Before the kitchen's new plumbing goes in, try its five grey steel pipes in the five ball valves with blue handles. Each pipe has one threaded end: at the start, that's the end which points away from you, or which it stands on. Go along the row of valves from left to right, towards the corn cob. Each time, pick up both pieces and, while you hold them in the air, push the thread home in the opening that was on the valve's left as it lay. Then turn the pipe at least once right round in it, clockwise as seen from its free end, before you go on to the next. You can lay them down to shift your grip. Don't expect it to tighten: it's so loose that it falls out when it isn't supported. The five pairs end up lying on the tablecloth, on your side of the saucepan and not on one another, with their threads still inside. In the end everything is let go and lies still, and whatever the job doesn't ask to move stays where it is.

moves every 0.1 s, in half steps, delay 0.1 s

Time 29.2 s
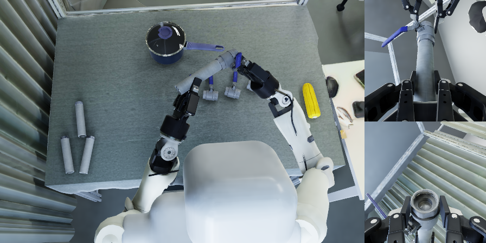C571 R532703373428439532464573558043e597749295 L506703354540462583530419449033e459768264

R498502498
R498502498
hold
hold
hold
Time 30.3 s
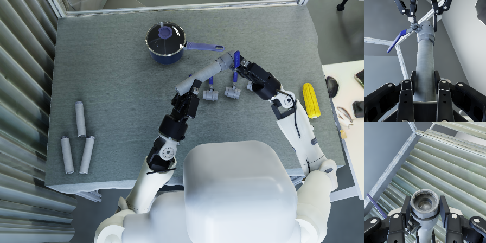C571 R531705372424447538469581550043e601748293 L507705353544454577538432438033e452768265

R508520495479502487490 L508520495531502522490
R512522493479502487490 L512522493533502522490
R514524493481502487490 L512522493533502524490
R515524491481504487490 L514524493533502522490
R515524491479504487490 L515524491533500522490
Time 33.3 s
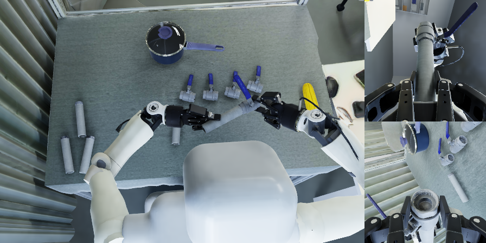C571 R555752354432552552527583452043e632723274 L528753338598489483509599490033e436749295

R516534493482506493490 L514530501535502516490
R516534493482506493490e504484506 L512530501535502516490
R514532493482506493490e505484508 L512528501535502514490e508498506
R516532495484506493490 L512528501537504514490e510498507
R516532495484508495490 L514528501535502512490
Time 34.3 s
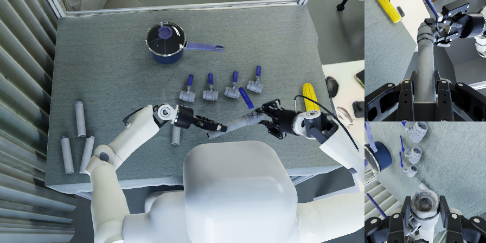C571 R562770350444573540528562426043e632720277 L533772338594531483483582554033e437745300

R512534497484508495490 L512528503537504510490
R512536497484508495490e497494516 L510530503537504510490
R510536497484508497490e499490518 L510530503535506510490
R512534499484506497490 L512528503535506510490
R512534499484506497490 L512528505537504510490
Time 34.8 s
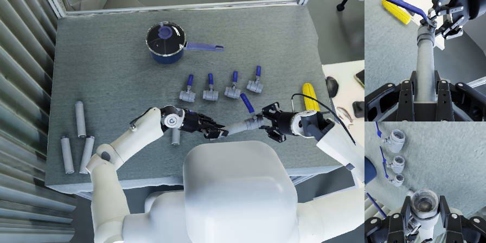C571 R565780348449580532525549417043e630721280 L535781340588546492478556580033e438745300

R510536499484508497490 L510530503538504508490
R510536499484508497490e495496520 L510532503536504508490
R508538497484506497490e495492522 L508532501536504508490
R510534501486504497490 L510530503536504506490
R508536501486504499490 L508532503536504506490
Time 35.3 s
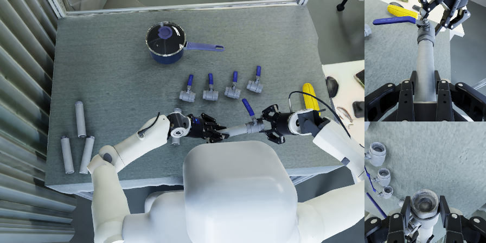C571 R567789348453585524522537410043e628722284 L536790341583555506478522595033e438747299

R508538499486506499490 L508534501536504508490
R506540496486506497490e488498523 L508536501536502506490
R506540498486504497490e488494527 L508536501538502506490
R506536498486502497490 L506534500536502506490
R504536498486504497490 L506534500536502506490
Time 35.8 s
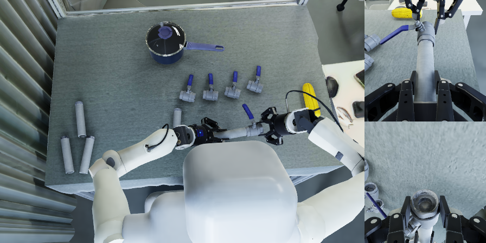C571 R568799347455588515519526405043e625724289 L537799343579557523481486597033e439750296

R504540498486504499490 L506536500538502506490
R502540498488502499490e482500529 L504536498538502504490
R502540498492500499490e486496525 L504536498536500504490
R504534500 L506534498534500504490
R502522500 L504520498522500503490
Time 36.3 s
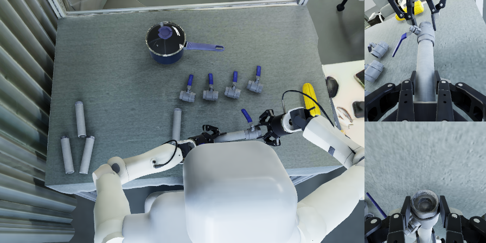C571 R569809347456589509518518403043e621726294 L538807343576550541484452587033e441753292

R500520498 L504518498508500501490
R500522500 L504518500506500498490
R500522498e493496512 L504518498
R500516498e495492512 L504514498504500500490
R502510500 L506508500
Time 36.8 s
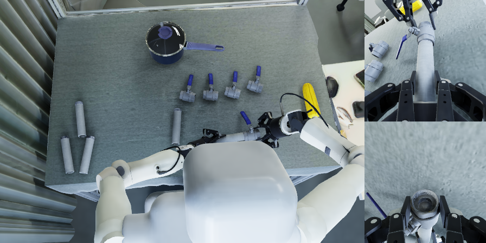C571 R569814347456590509518518403043e619727296 L538812343575549544485447584033e444755290

R500512500 L504510500
R500514500 L504510500
R500512498 L504508498
R500508498 L504506498
R500504498 L504502498
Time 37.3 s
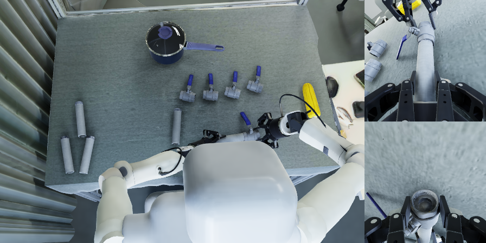C571 R569816347456589509518518403043e618727297 L538815343575549544485447583033e445756290

R500504498e499494508
R500504498e499494508
L504500496
R500504498 L504500496
R500504498 L504498496
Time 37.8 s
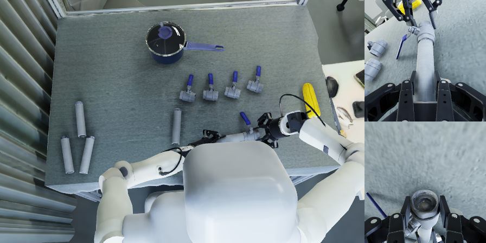C571 R569816347456589509517518403043e618727297 L538815343575549545485447583033e446756290

L504498496
L502498498
L502498498
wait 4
R500502498 L504500498500500498509
R500500500 L504500500
L506500500500500500514
L500502506500498502506
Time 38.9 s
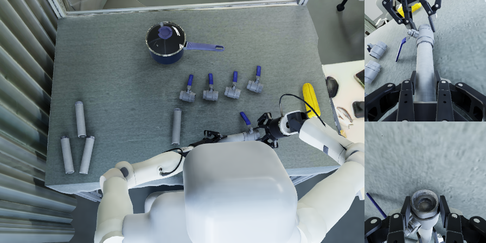C571 R569816347456589508518518403043e618727297 L540814342576547544485447583037e446756290

R502500500500502498514 L495504508500498502510
R504500500500502498510 L494506508500498502506
R514478499500500500509 L494484498500498502505
R524454498 L495462484
R528442500502502498500e533450488 L491454483498494502500
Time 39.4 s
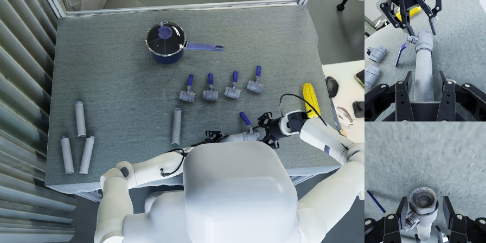C571 R570812346455589508518517403053e620724296 L541810340577547544485447584047e445756289

R526440500504504498500e533448488 L489458485494488500500
R507442510512510499500 L472468494486480495507
R487448519520516499500 L456478501480474493507
R463464520518516501500 L437490510480470493505
R453478521514514501500 L431496514482472493500
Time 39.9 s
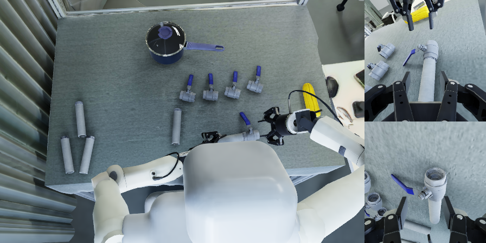C571 R569799349457588522508528404053e625717294 L535800338572548550468459585054e437756286

R442488524510510501500 L425504517484474495500
R440494524508508503500 L425506519484474495500
R440498526508508503500 L425510519486474495500
R442500526508508503500 L427512519486476495500
R440502526506506502500 L427512519486474495500
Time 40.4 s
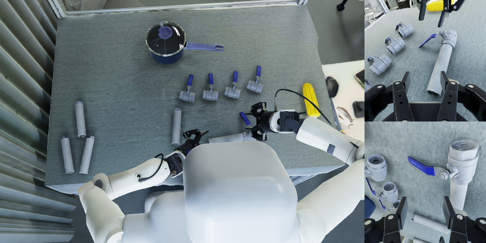C571 R554797356458584534500537407053e620722298 L519800341564550558447474581054e428756279

R444504526506506502500 L426512521488474495500
R446504531506508500500 L427514519486472495500
R446504533504506500500 L424514521486470493500
R444504532504506502500 L429516517488468493500
R446506535506508502500 L433516518488466493500
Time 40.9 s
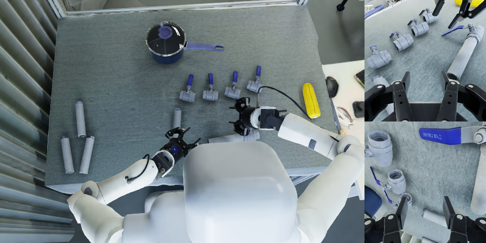C571 R540799364458582539494541409053e611728304 L503802346553552568427486567054e423756272

R446508535504506502500 L443516514489466491500
R448506535504506502500 L447514513491466491500
R448506537504508502500 L455516509491466491500
R448508535502506502500 L461514510493466490500
R448508537502506502500 L468514506495466490500
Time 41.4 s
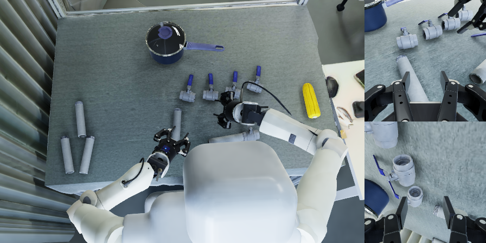C571 R526801372458579544489544411053e599733310 L492804349536552577410499543054e424759266

R449508539502506502500 L470516504495464492500
R471504522 L482514501494478496500
R475506518500504502500 L488512499496484496500
R474510524500506504500 L482510503498478494500
R469508522500506504500 L486512501496478494500
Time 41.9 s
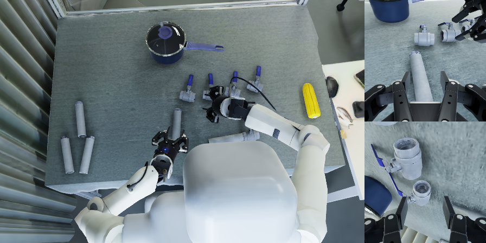C571 R516803379457578546484544411053e588736314 L488805350522550583403507522054e429762262

R485504515 L488512499496488498500
R489508511 L490510499498490498500
R491512511498504502500 L488510499498488498500
R491512509 L492510497498488498500
R494510508498504502500 L490510499498490500500e523512479
